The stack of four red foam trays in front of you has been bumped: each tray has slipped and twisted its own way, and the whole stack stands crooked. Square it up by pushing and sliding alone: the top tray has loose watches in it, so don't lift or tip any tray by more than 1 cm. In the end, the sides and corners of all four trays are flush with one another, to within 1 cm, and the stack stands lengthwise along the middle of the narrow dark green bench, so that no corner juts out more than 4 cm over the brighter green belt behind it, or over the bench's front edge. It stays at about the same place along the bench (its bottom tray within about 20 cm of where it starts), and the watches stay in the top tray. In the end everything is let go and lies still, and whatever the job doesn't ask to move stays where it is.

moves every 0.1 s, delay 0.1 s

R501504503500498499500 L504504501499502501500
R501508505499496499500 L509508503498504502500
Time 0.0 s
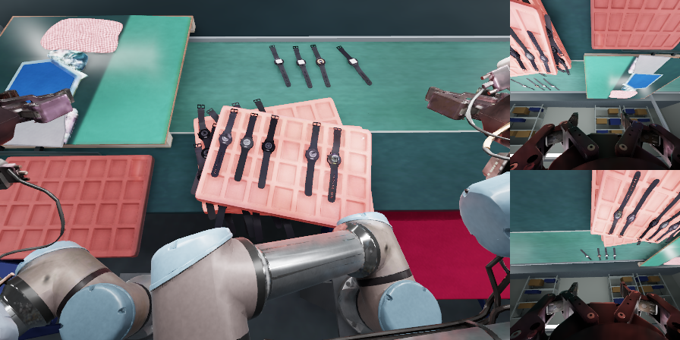C566 R593584331498554584400496500088 L408583330498554584400499498087

R502512508499493498500 L513512504498506503500
R502512508498493498500 L513512505498506503500
R502514509498492498493 L515514505498507503491
R502514509498492497493 L516514506497507503491
R502516510498491497493 L517516506497508503491
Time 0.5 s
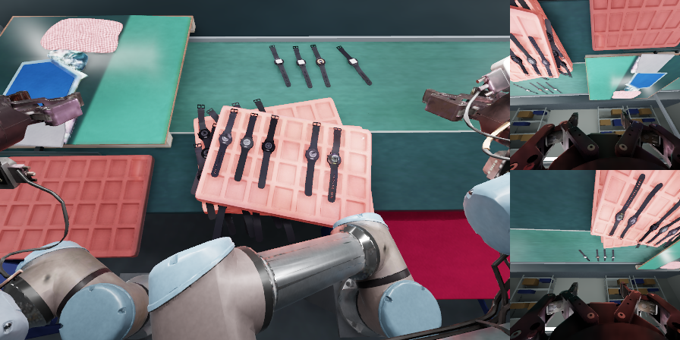C566 R594588333493555583400498493088 L412587331501556583400496504087

R502517510498491497490 L518516506497508504490
R502517510498491497500 L518517506497509504500
R502517511498491497500 L518517506496509504500
R502515509498492497500 L517515506497508503500
R502516510498491497500 L516516506497508503494
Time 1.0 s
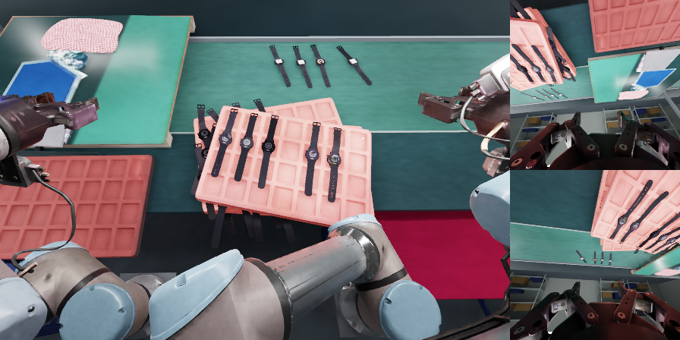C566 R595592336487557581401501484078 L417591332506559580401493513078

R502516510498491497500 L516516506497508504494
R502517510498490497500 L517517506497508504494
R502517510498490497500 L517517506496509504490
R502518510498490497500 L518518506496509504500
R502518510498490497500 L518518506496509504500
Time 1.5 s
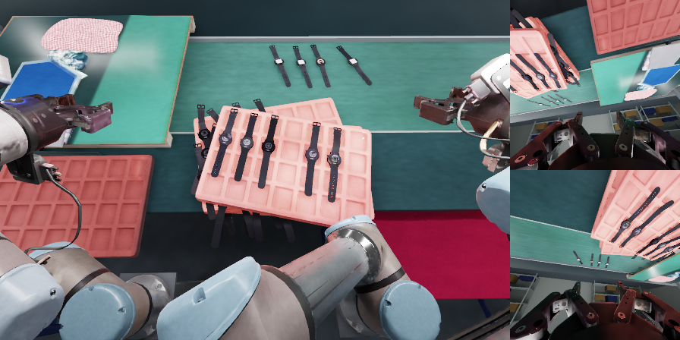C566 R595597339482559578403503475078 L422596334511562578403490522072

R502514508499492497500 L514514504497507503500
R502515508498492497494 L514514504497508503500
R502515508498491497494 L514515505497508504500
R502516509498490497494 L515516505497509504500
R502517510498490497490 L516517506497509504500
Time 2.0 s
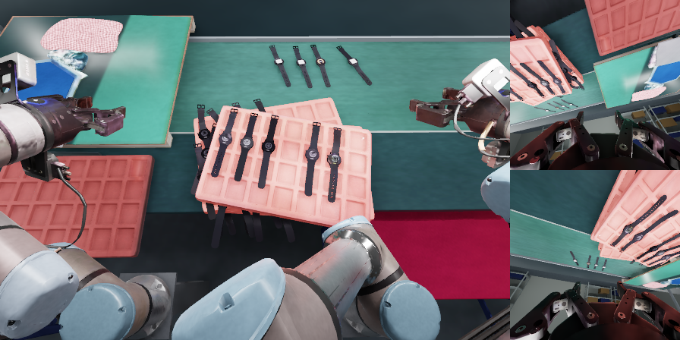C566 R596602341476561575406506466075 L427600336515565575406487530067

R503517510498489496500 L517518506496509504500
R502516510498490496500 L516517505496509504500
R502516510498489496495 L516518505496509504492
R502516510498489496500 L516518505496510505492
R502517510498489496500 L517518505496510505492
